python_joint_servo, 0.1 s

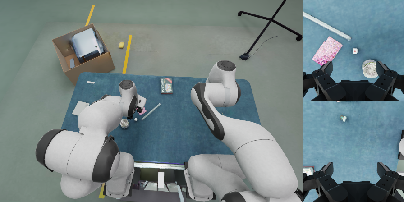R joints 1 -40 1 -153 -1 113 45, 333 -244 311, -1 -2 -100, -100 -3 1, 85. L joints -1 -17 -13 -163 -7 146 55, 349 174 142, 0 0 -100, -96 29 0, 85. Camera -84 26 1122, 47 3 -88, 4 -100 -2
right.servo_j([0.020, -0.693, 0.009, -2.668, -0.012, 1.966, 0.793])
right.gripper.move(0.085)
left.servo_j([-0.012, -0.297, -0.228, -2.841, -0.123, 2.547, 0.954])
left.gripper.move(0.085)

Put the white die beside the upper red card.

left.servo_j([-0.010, -0.311, -0.232, -2.848, -0.125, 2.541, 0.958])
